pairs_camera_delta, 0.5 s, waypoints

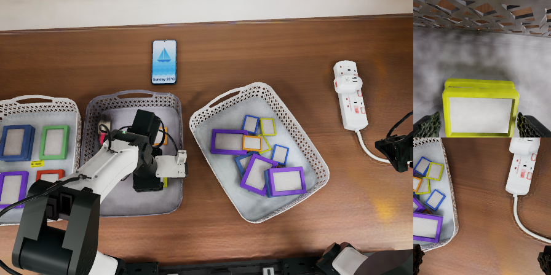R 394 6 685, -25 -19 95, 95 -23 20, 88. L -134 104 903, 12 36 93, 6 93 -37, 57. Camera 905, -1 -36 -93

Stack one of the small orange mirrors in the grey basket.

R: position x=-1 y=+1 z=+0 rotation rx=+0.3 ry=+0.5 rz=-0.3 | L: position x=+28 y=-42 z=-72 rotation rx=+0.4 ry=+0.2 rz=+0.3 grip=+17
